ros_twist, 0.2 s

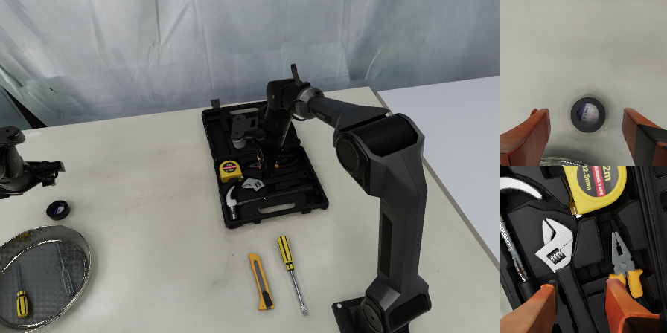R 402 -172 87, 4 12 -99, 96 -28 1, 37. L 415 358 121, 42 9 -90, 19 -98 -1, 61. Camera -92 -15 717, 60 -15 -78, -21 -98 2

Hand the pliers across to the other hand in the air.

right_twist: {linear: {x: 0.061, y: -0.030, z: -0.013}, angular: {x: 0.06, y: -0.07, z: 0.43}}
right_gripper: {position: 0.038}
left_twist: {linear: {x: 0.000, y: 0.000, z: 0.000}, angular: {x: 0.00, y: 0.00, z: 0.00}}
left_gripper: {position: 0.062}
